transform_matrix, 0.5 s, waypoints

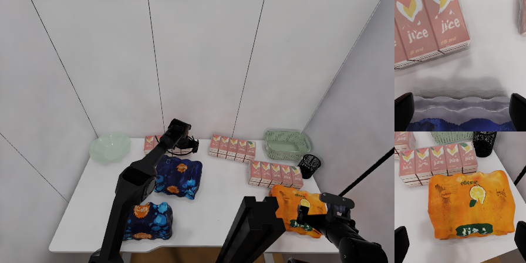R 136 -346 273, 68 -19 -70, -28 -96 -2, 99. L 494 90 144, 31 -6 -95, -20 -98 0, 91. Camera -115 51 891, 70 -2 -72, 0 -100 3
right matrix: 0.672 -0.281 0.685 0.136 -0.210 -0.960 -0.187 -0.346 0.710 -0.018 -0.704 0.273; gripper: 0.099
left matrix: 0.929 -0.204 0.310 0.494 -0.194 -0.979 -0.061 0.090 0.316 -0.004 -0.949 0.144; gripper: 0.091

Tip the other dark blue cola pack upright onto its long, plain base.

right matrix: 0.673 -0.286 0.682 0.135 -0.213 -0.958 -0.191 -0.347 0.708 -0.016 -0.706 0.273
left matrix: 0.932 -0.200 0.303 0.495 -0.192 -0.980 -0.055 0.093 0.307 -0.007 -0.952 0.138; gripper: 0.090
